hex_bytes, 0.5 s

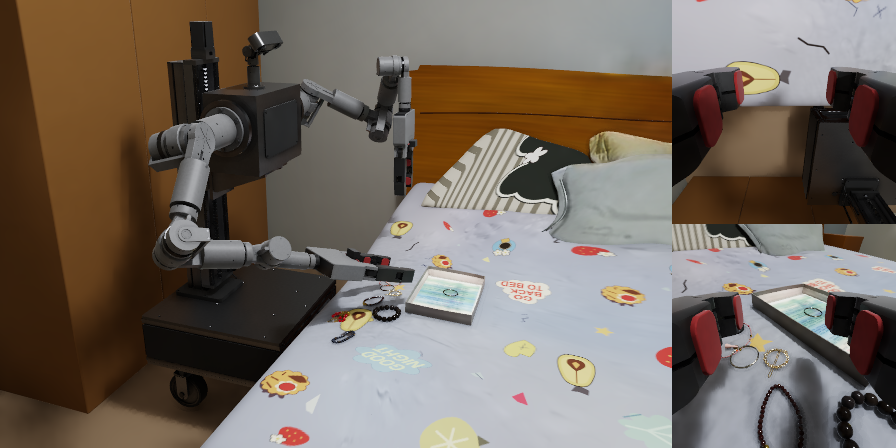R 187 753 1661, 85 28 44, 48 -6 -88, 106. L 257 638 2156, 3 100 -4, -35 -3 -94, 106. Base. Camera 1391, 0 34 94, 100 0 0

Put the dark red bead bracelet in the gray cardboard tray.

53D6E94977388C38130018008008008008008000008008007E8
